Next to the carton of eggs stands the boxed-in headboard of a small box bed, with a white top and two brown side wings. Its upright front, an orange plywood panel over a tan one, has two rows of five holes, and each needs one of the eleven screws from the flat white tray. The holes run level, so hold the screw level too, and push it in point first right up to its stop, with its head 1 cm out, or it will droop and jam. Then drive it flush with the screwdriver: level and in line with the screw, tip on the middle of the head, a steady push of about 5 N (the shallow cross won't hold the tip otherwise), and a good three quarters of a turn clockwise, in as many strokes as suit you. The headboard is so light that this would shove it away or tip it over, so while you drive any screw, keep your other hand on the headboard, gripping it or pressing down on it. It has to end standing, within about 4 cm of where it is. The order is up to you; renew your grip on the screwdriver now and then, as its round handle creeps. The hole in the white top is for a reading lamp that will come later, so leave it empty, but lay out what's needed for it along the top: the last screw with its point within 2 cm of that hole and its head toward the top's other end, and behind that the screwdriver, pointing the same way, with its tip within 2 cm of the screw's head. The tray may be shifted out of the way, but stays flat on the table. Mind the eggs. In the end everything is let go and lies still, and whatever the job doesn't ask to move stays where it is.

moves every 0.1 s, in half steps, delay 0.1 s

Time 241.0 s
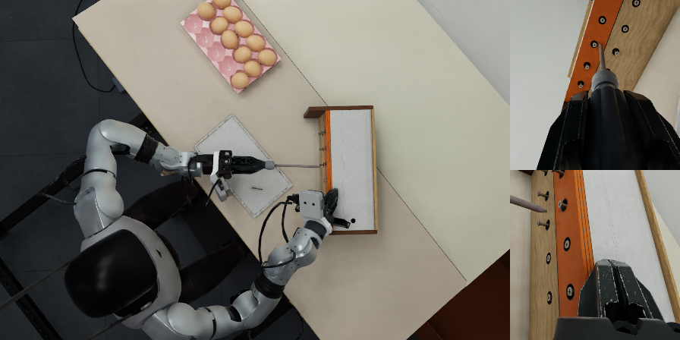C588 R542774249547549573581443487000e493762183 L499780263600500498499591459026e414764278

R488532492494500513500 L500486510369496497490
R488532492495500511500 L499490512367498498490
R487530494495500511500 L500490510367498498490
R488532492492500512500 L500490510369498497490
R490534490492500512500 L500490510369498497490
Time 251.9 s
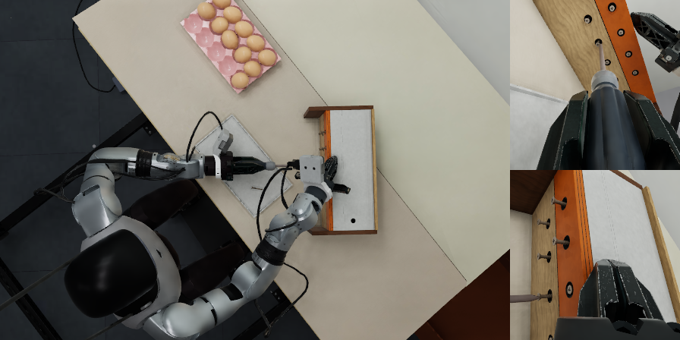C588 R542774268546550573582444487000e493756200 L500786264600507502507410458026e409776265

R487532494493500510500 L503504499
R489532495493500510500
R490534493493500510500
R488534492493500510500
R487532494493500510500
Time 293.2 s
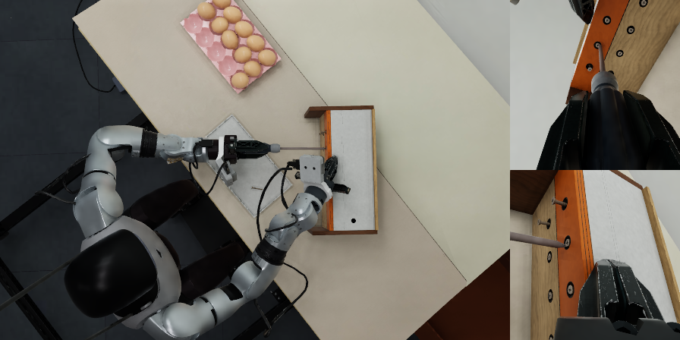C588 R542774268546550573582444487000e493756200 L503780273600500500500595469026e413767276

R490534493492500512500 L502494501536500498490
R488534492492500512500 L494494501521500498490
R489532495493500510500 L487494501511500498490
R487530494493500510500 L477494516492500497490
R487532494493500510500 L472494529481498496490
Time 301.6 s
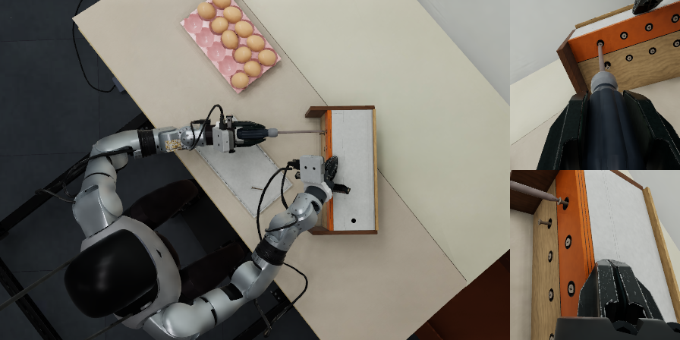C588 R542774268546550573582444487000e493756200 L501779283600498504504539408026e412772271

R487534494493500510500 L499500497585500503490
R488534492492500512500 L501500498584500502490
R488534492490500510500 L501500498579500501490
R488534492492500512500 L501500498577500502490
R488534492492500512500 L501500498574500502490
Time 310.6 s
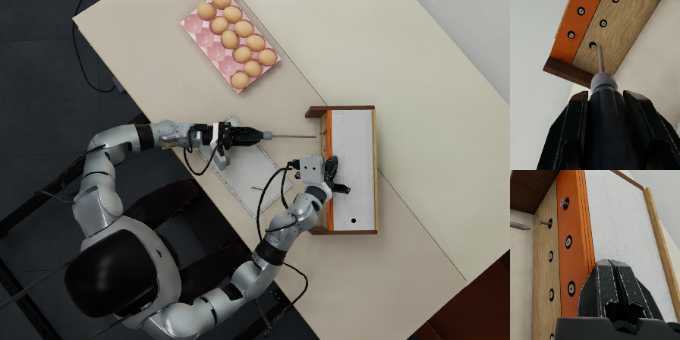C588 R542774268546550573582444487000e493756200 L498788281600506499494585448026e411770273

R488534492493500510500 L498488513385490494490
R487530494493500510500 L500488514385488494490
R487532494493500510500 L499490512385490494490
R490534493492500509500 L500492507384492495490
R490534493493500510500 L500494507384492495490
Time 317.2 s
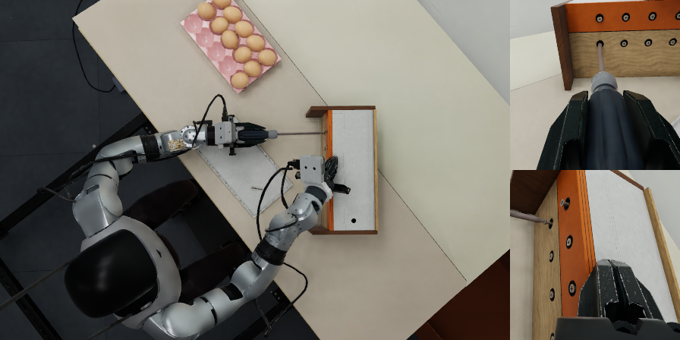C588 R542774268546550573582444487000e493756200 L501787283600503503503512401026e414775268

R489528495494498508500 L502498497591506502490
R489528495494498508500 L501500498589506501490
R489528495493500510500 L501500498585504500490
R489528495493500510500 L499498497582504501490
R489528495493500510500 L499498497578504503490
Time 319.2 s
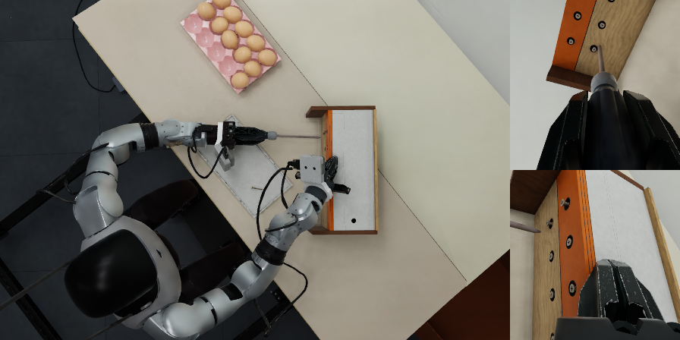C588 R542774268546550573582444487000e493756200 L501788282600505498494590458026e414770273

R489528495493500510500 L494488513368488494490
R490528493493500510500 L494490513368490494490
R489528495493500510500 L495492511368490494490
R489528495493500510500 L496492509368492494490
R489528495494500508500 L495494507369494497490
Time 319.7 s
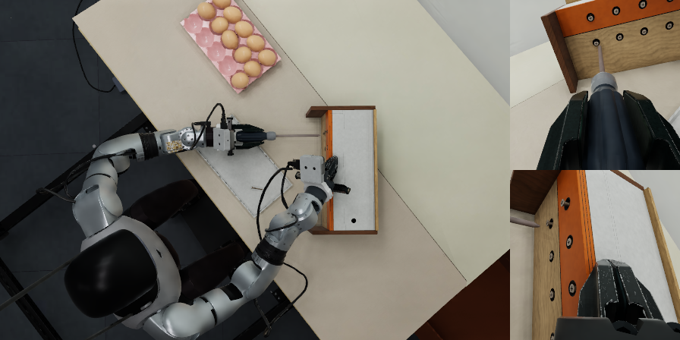C588 R542774268546550573582444487000e493756200 L500787282600503503503513401026e413774269

R489528495494498508500 L497494505368494494490
R490528493494500508500 L496496502368494494490
R489530495493500510500 L496496502368494494490
R489530495493500510500 L495496504370494495490
R490530493493500510500 L496496502415496497490
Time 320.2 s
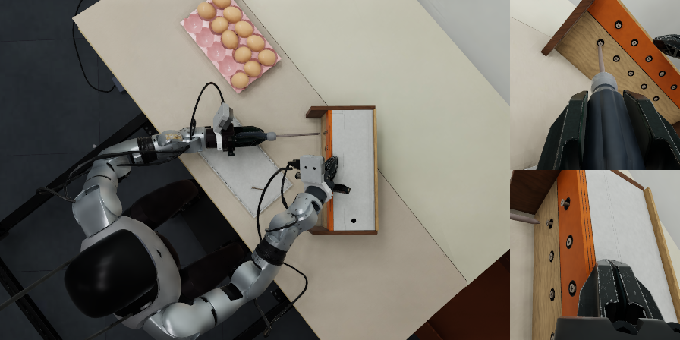C588 R542774268546550573582444487000e493756200 L500787282600505506508424435026e412777265

R490528493494500508500 L494496501459500496490
R490528493494500508500 L496498502490500498490
R489528495494500508500 L496500502
R490530493493500510500 L495500504
R490530493493500510500 L496500502
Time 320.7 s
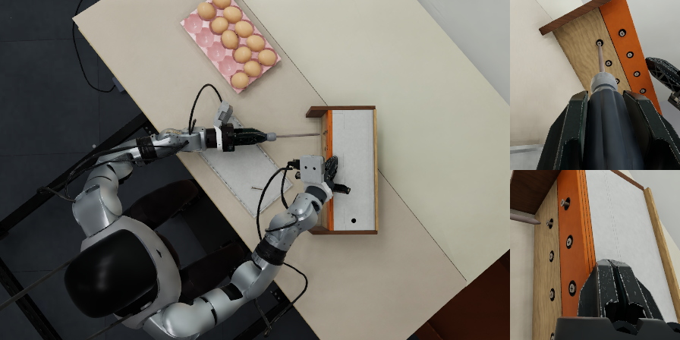C588 R542774268546550573582444487000e493756200 L500787282600506506508410458026e413777264

R490530493493500510500 L496500502
R489528495494500508500
R489528495494498508500
R490528493494500508500
R489530495493500510500
R489530495493500510500
R490530493493500510500
R490528493494500508500
R490528493494500508500 L504500501
R489528495494500508500 L509498501500502500490
R490530493493500510500 L510500502
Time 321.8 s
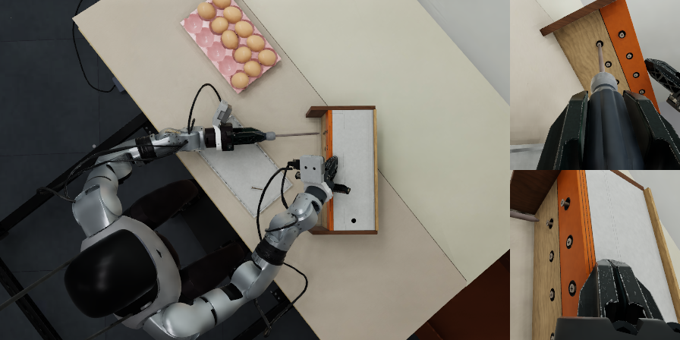C588 R542774268546550573582444487000e493756200 L500787283600505506507409458026e412777265

R490530493493500510500 L510502500
R490530493493500510500 L508502498
R489528495493500510500 L507502497
R489528495493500510500 L505502496
R490528493494500508500 L503502495e506506492
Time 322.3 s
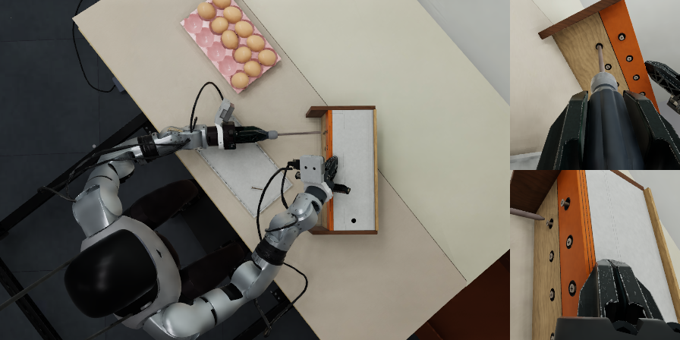C588 R542774268546550573582444487000e493756200 L501786283600505506507409458026e414777265

R490528493494500508500 L505500496e507508490
R489528495494498508500 L504500498
R490530493493500510500 L503504502
R489530495493500510500 L506502499
R489528495493500510500 L506500499515500503490
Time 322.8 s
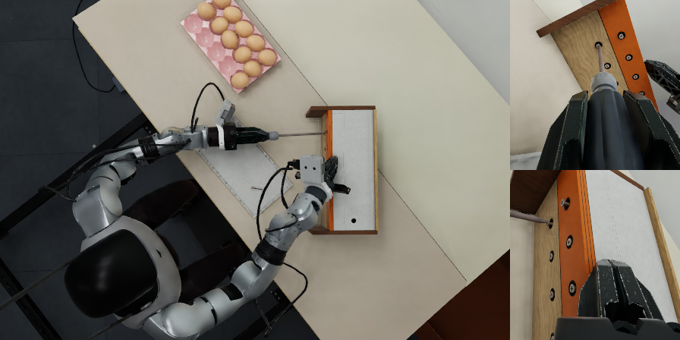C588 R542774268546550573582444487000e493756200 L502786283600505505507409459026e414778264

R489528495494500508500 L505498496530502502490
R490528493494500508500 L505498496552502502490
R490528493494500508500 L505494496566504500490
R490530493493500510500 L505494496580506500490
R490530493493500510500 L505494496590506499490
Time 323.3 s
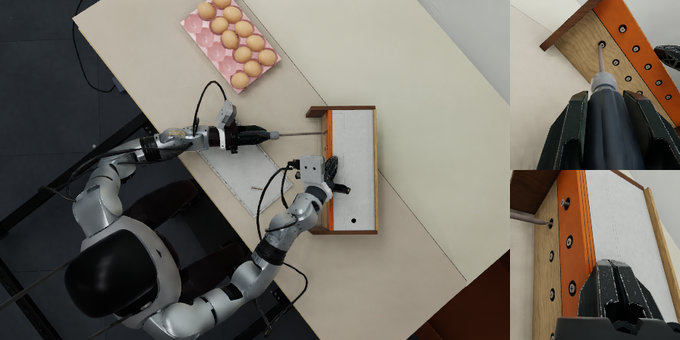C588 R542774268546550573582444487000e493756200 L502787283600506506508426433026e414777265

R490530493493500510500 L504494498595506500490
R489528495494498508500 L504494498597504501490
R489528495494498508500 L504494498597504501490
R489528495493498510500 L506494499598504500490
R489528495493500510500 L506494499593506499490
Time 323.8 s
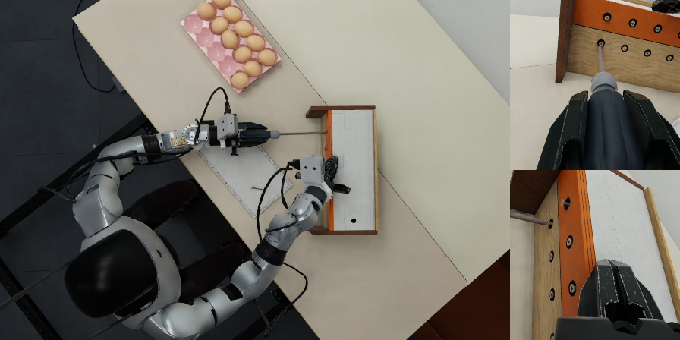C588 R542774268546550573582444487000e493756200 L503787283600505504505488401026e415775268

R489530495493500510500 L504494498590506499490
R489528495494500508500 L502494497586504499490
R490528493494500508500 L503494495583504499490
R490528493494500508500 L505494496579504499490
R490530493493500510500 L504494498576506499490
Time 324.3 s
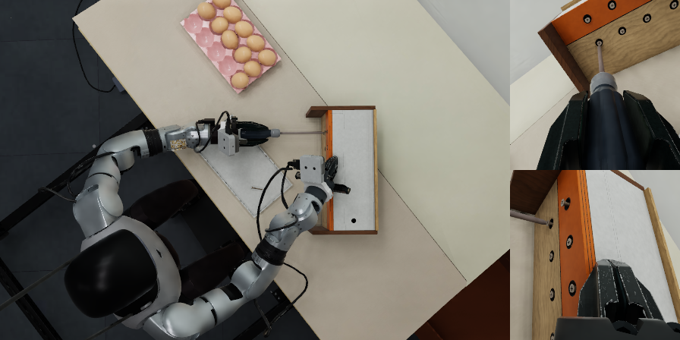C588 R542774268546550573582444487000e493756200 L503787283600505502499551414026e416773271

R490530493493500510500 L504494498574506498490
R490530493493500510500 L504492498572504498490
R489528495494500508500 L503494499567502498490
R489528495494500508500 L503492502566502497490
R489528495494500508500 L505494503560502498490
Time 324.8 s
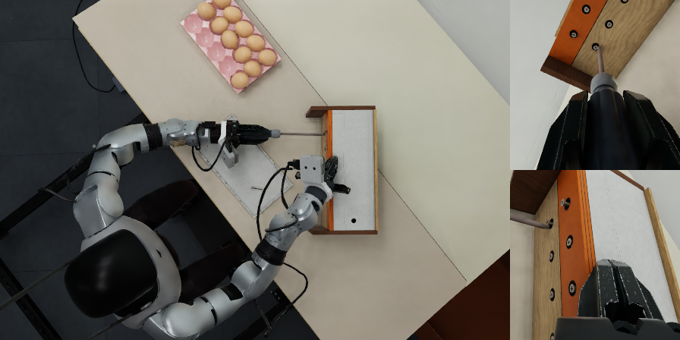C588 R542774268546550573582444487000e493756200 L503787282600506498494588453026e416770274

R490530493493500510500 L504492505556500497490
R491530492493500510500 L504492505543498498490
R490530493493500510500 L503490507534498497490
R489528495494500508500 L497490508521498495490
R489528495494500508500 L490490508511498495490
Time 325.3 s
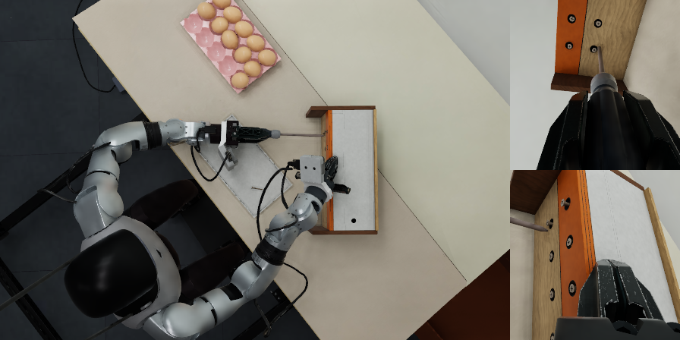C588 R542774268546550573582444487000e493756200 L503788282600508498492599485026e416768275

R489528495494500508500 L478476507491496492490
R490530493493500510500 L468464507476496488490
R491530492493500510500 L480446508464496485490
R490530493493500510500 L495436507463496484490
R489528495494500508500 L503452507430494485490
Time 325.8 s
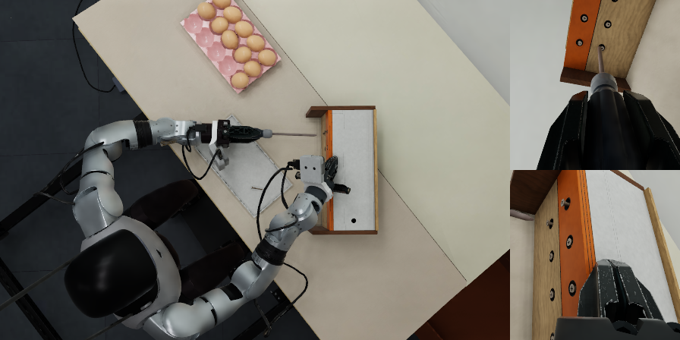C588 R542774268546550573582444487000e493756200 L498783282600504497495596474026e411767275

R489528495494500508500 L503472509398494490490
R489528495494500508500 L504484512376494492490
R490530493493500510500 L503486517372494492490
R491530492493500510500 L501488516371494493490
R490530493493500510500 L503488514371494493490
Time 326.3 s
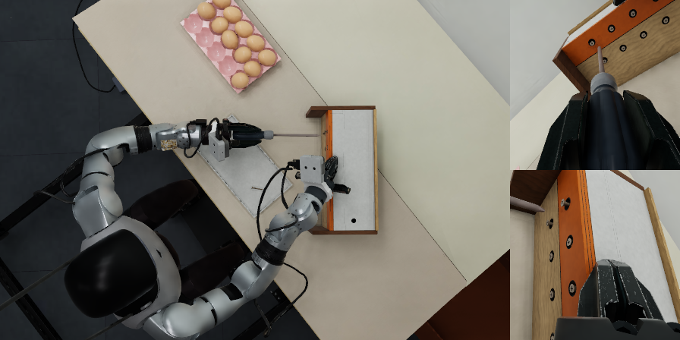C588 R542774268546550573582444487000e493756200 L499780282600499500500549413026e410770273

R489528495494500508500 L502492511370498495490
R489528495494500508500 L504492508370500495490
R490528493494500508500 L503494507370500495490
R490530493493500510500 L502494504370500495490
R490530493493500510500 L502496504370500495490
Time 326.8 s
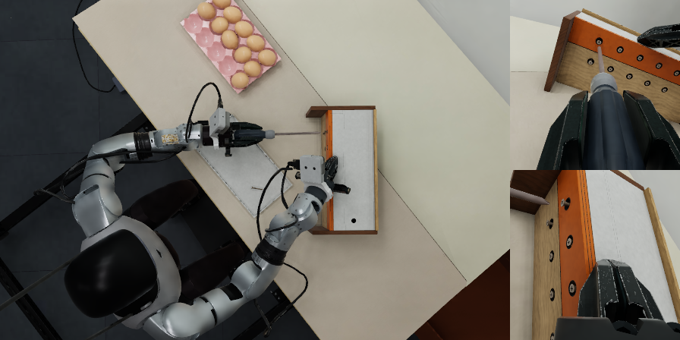C588 R542774268546550573582444487000e493756200 L499780283600499504503454411026e410773269

R490530493493500510500 L502494504370498495490
R489528495494500508500 L502494501415500497490
R489528495494500508500 L500494500461500497490
R489528495494500508500 L500496500491500499490
R490530493493500510500
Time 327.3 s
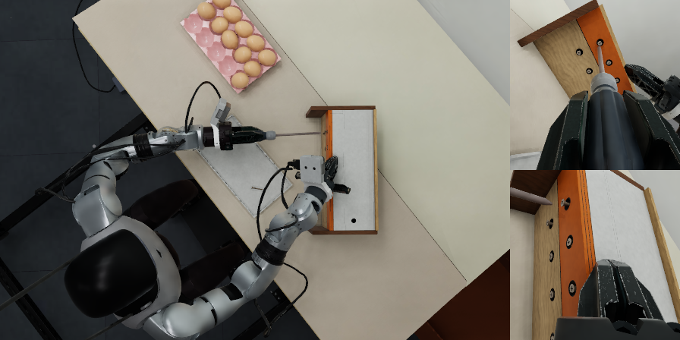C588 R542774268546550573582444487000e493756200 L500779282600501506503410457026e411775267

R491530492493500510500
R490530493493500510500
R489528495494500508500
R489528495494500508500
R490528493494500508500
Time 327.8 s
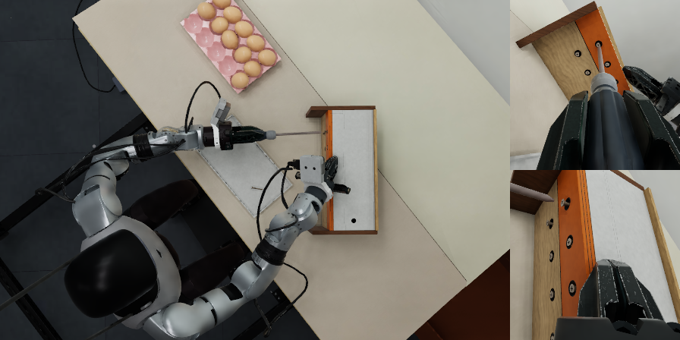C588 R542774268546550573582444487000e493756200 L500779283600500506502409458026e411776267

R490530493493500510500
R490530493493500510500
R490530493493500510500
R489528495494500508500
R489528495494500508500 L504502501
R490528493494500508500 L509502501499498497490
R490530493493500510500 L510502502
R490530493493500510500 L510500502
R490530493493500510500 L508500503
R489528495494500508500 L504500501e511510488
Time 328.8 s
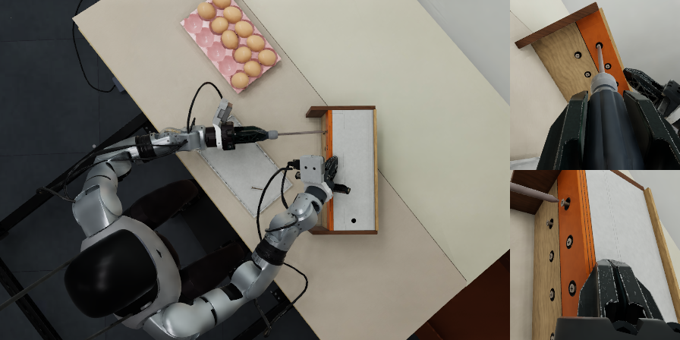C588 R542774268546550573582444487000e493756200 L501779283600499507502409459026e412776266

R489528495494500508500 Le509510487
R490528493494500508500
R490530493493500510500 L499502504
R490530493493500510500 L502502501
R490530493493500510500 L504502501
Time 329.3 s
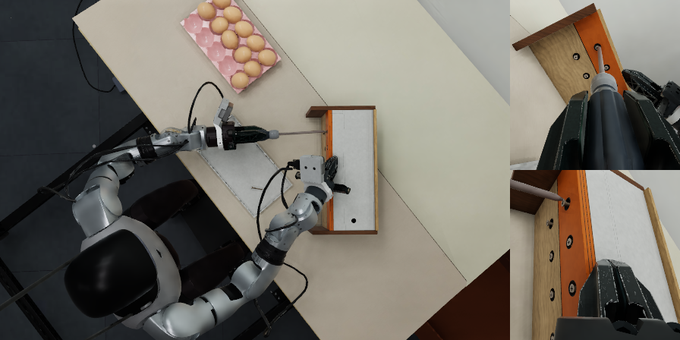C588 R542774268546550573582444487000e493756200 L502779283600498507501409459026e413777264

R489528495493500510500 L506500499
R489528495493500510500 L507498497516502501490
R490528493494500508500 L505498496532502503490
R490528493494500508500 L505498496557500503490e504500501
R489528495494500508500 L505498496571500503490e504500501
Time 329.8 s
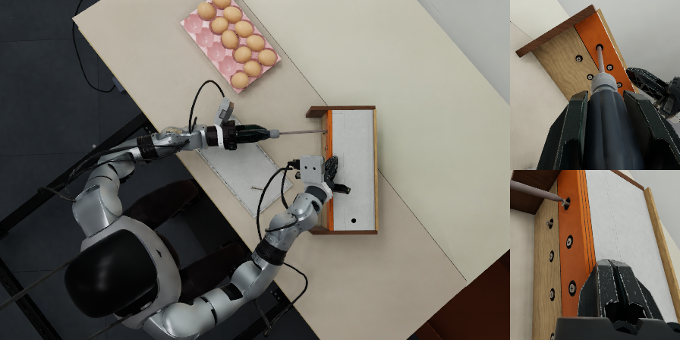C588 R542774268546550573582444487000e493756200 L502779283600499507502414448026e414777265

R490532493493500510500 L505498496587500502490
R490530493493500510500 L505498496595500503490
R490528493493500510500 L505500496603500503490
R489528495494500508500 L507500497604498504490
R489528495494500508500 L506500499605498502490
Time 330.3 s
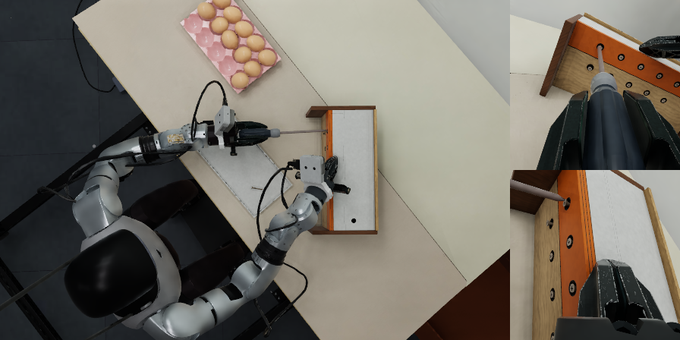C588 R542774268546550573582444487000e493756200 L502779283600497505503465406026e414776267

R490528493494500508500 L506498499605500502490
R490530493493500510500 L505498496601500502490
R490530493493500510500 L505496496597500501490
R490530493493500510500 L505496496591500502490
R489528495494500508500 L505498496588500503490
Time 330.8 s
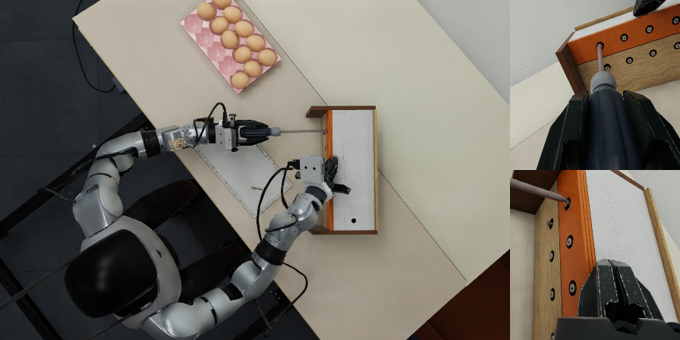C588 R542774268546550573582444487000e493756200 L503779283600497501503539408026e415773270

R489528495494498508500 L505498496585500500490
R489528495493500510500 L505498496582500501490
R489530495493500510500 L505498496579500501490
R490528493493500510500 L504498498577500502490
R490528493494500508500 L504498498574500502490
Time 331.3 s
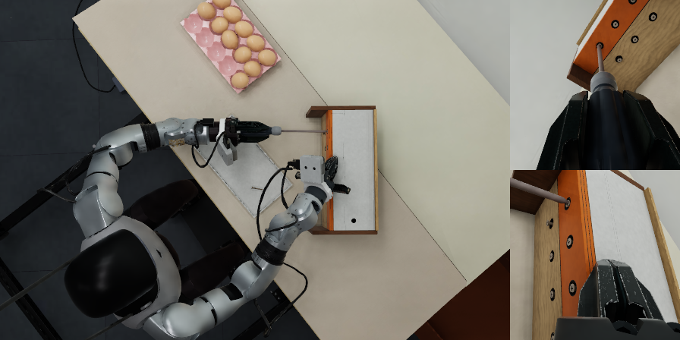C588 R542774268546550573582444487000e493756200 L503779283600498499501586449026e415770273

R489528495494500508500 L504498498572500501490
R489528495493498510500 L504496501565500501490
R490530493493500510500 L503494502559500499490
R489530495493500510500 L503492502547498499490
R489528495494500508500 L504492501537498499490
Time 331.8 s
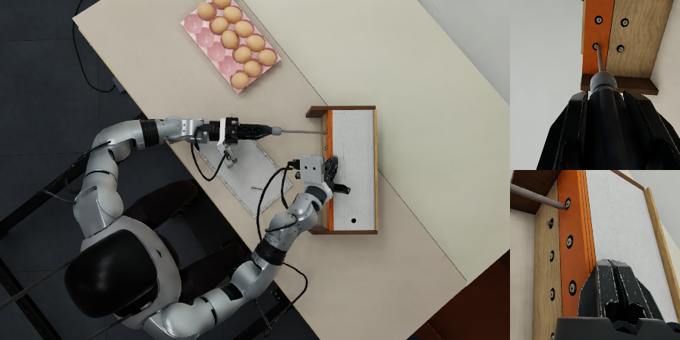C588 R542774268546550573582444487000e493756200 L503780283600501498499600495026e415767276

R489528495494500508500 L496492502521500498490
R490528493494500508500 L489494502509500497490
R490530493493500510500 L477506501491500499490
R490530493493500510500 L473512503480500501490
R490530493493500510500 L478508507478498500490
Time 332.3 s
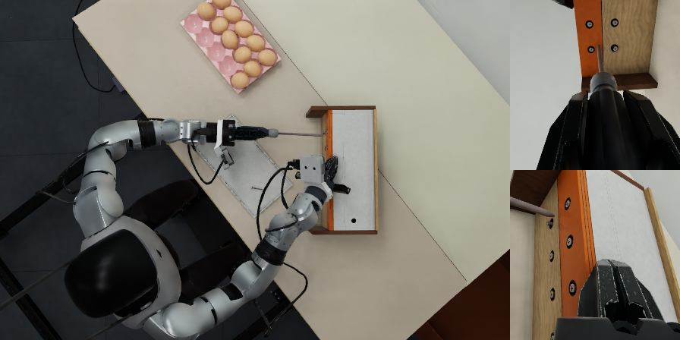C588 R542774268546550573582444487000e493756200 L501782282600504497496600504026e413767276

R489528495494500508500 L490504508480498498490
R489528495494500508500 L496508509481496499490
R490528493494500508500 L499510512483496500490
R490530493493500510500 L500510510484496501490
R490530493493500510500 L500510510487496501490
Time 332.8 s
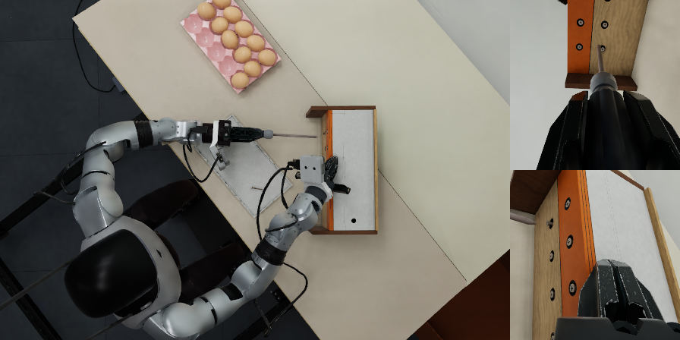C588 R542774268546550573582444487000e493756200 L498785282600505496494599490026e411768275

R490530493493500510500 L503504507450494499490
R489528495494500508500 L503498507410492496490
R489528495493500510500 L503492509385490494490
R490528493493500510500 L503490514381488493490
R490530493493500510500 L503488514381488493490
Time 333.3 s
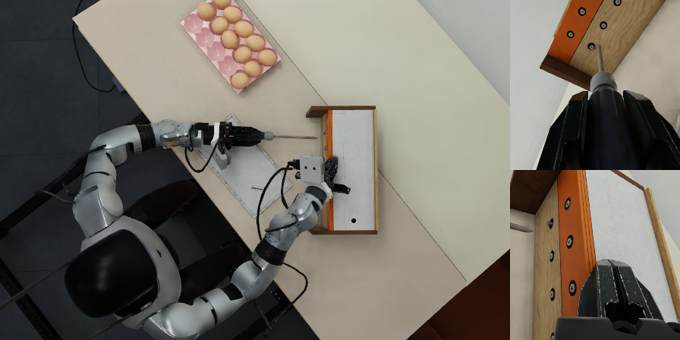C588 R542774268546550573582444487000e493756200 L499788281600506498494581441026e412771272

R489528495494498508500 L503488514379490492490
R489528495494498508500 L503488514378490493490
R489528495494498508500 L502490511380492495490
R489528495493500510500 L502492508380494495490
R489528495493500510500 L503494507380494495490
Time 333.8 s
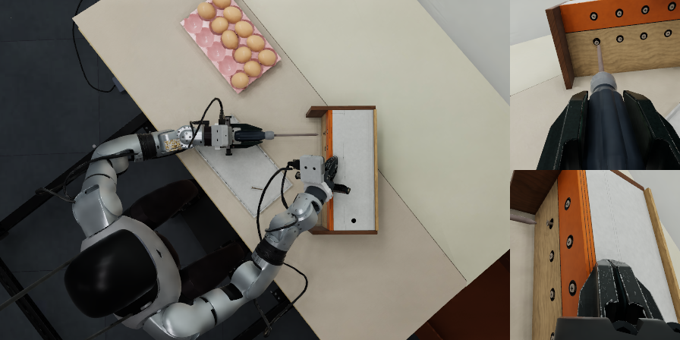C588 R542774268546550573582444487000e493756200 L499787282600503502502503400026e412774268

R489528495493500510500 L502494504377494495490e499504494
R489528495494500508500 L503494502379494496490
R489528495494500508500 L502496501379494496490
R490528493494500508500 L502496504379492496490
R490530493493500510500 L502494501420496496490
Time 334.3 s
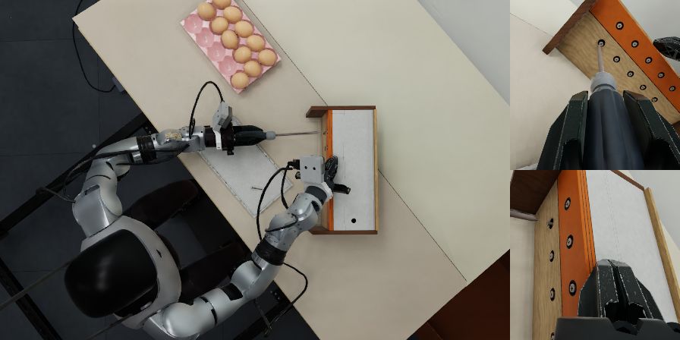C588 R542774268546550573582444487000e493756200 L500787283600505506508423437026e412776266

R490530493493500510500 L501492498462498495490
R490530493493500510500 L500496500491500499490
R489528495494500508500
R489528495494500508500
R490528493494500508500 L499496502
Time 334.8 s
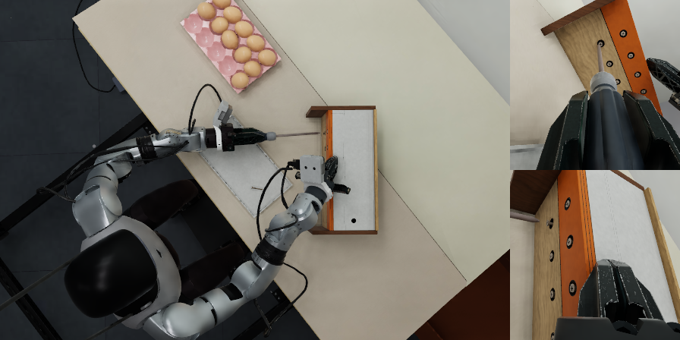C588 R542774268546550573582444487000e493756200 L500787283600506507508409458026e412777265

R490530493493500510500 L500496500
R490530493493500510500
R490530493493500510500
R489528495494500508500
R489528495494500508500
R490528493493500510500
R490530493493500510500
R490530493493500510500 L503500502500502500490
R489528495494500508500 L507500505500506500490
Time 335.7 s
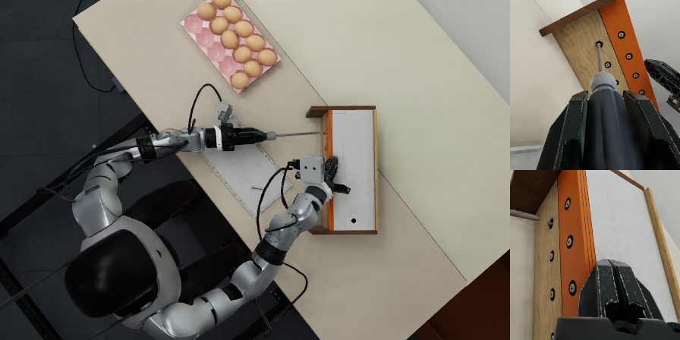C588 R542774268546550573582444487000e493756200 L500786283600505507508409458026e412777265

R489528495494500508500 L509502504
R490528493494500508500 L508502503
R490530493493500510500 L506502499
R490530493493500510500 L505500496e508508488
R490530493493500510500 L505500496e508508488
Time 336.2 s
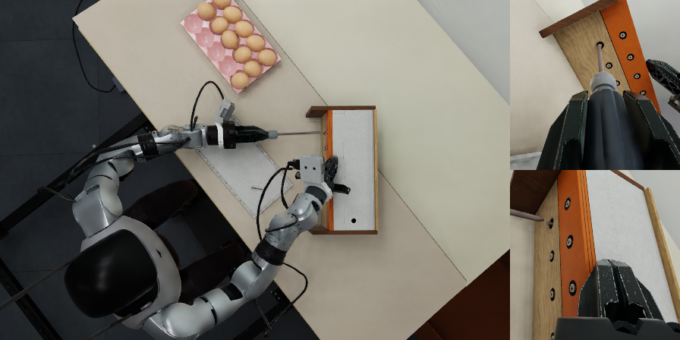C588 R542774268546550573582444487000e493756200 L501787283600505504507409459026e414776266

R489528495494500508500
R489528495494500508500 L499504504
R490528493494500508500
R490530493493500510500 L504502498
R490530493493500510500 L506500499
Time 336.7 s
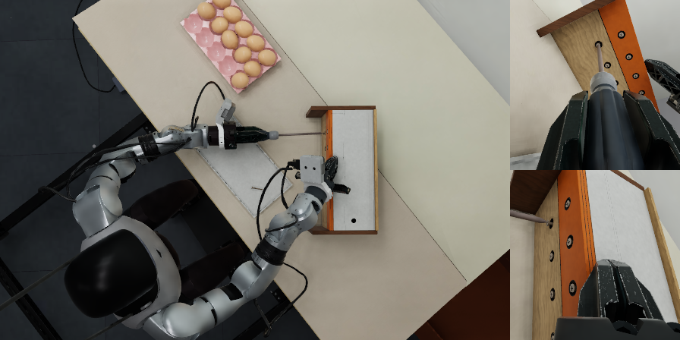C588 R542774268546550573582444487000e493756200 L502787283600505504506409459026e414777265

R490530493493500510500 L506498499514500500490
R490528493494500508500 L506496499532502500490
R489528495494500508500 L504496498556504500490
R489528495493500510500 L505496496570504500490
R490530493493500510500 L505496496587504502490
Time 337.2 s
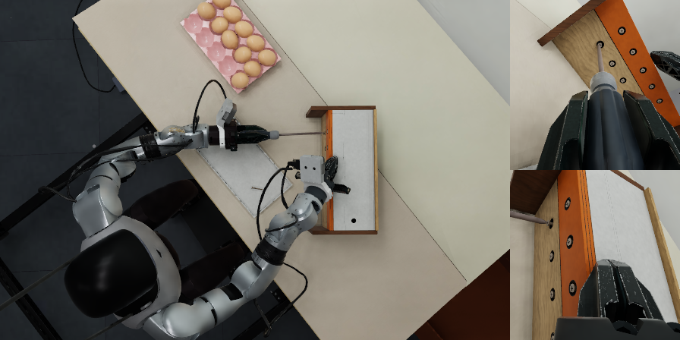C588 R542774268546550573582444487000e493756200 L502787283600506504507420440026e415776266

R490530493493500510500 L505494496598506500490
R490528493494500508500 L503494499602506500490
R490528493494500508500 L503494499604506501490
R489528495494500508500 L504494498605506500490
R490530493493500510500 L504496498605506500490
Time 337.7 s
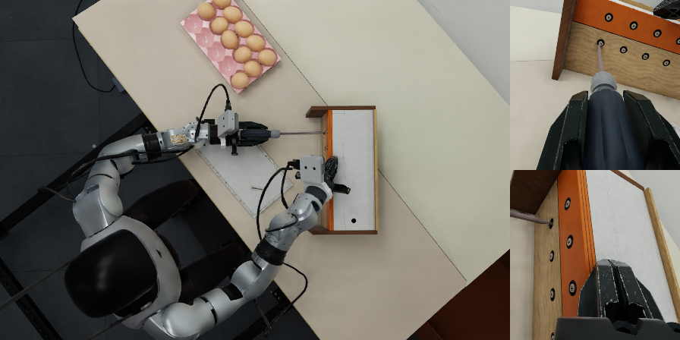C588 R542774268546550573582444487000e493756200 L503787284600505503504480402026e415775268

R490532493493500510500 L504496498600506499490
R490530493493500510500 L502496497598506500490
R489528495494500508500 L503494495590506499490
R489528495494500508500 L503494495588506500490
R490528493494500508500 L503494495584506498490
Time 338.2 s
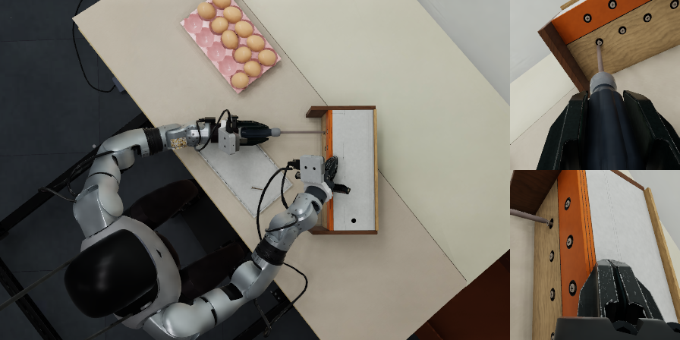C588 R542774268546550573582444487000e493756200 L503787284600506501498551414026e416772271

R490530493493500510500 L505494496583506499490
R490530493493500510500 L505494496579506499490
R490530493493500510500 L505494496576504499490
R489528495494500508500 L505494496572504498490
R490528493494500508500 L506492499572504498490
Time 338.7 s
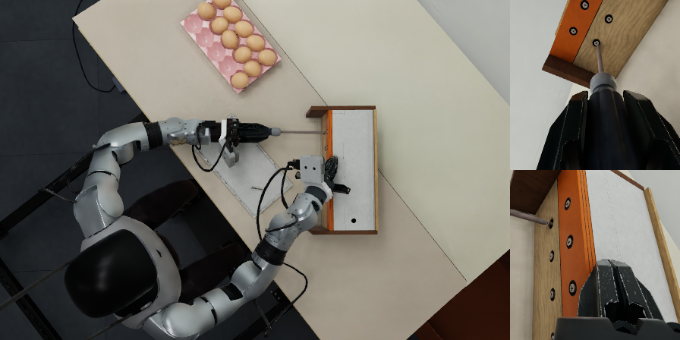C588 R542774268546550573582444487000e493756200 L503787284600507500493591459026e417769274

R490528493494500508500 L504492501564504498490
R490530493493500510500 L504492501558502497490
R490532493493500510500 L504492501546502497490
R490530493493500510500 L504490501536502498490
R490528493494500508500 L497492501521502498490
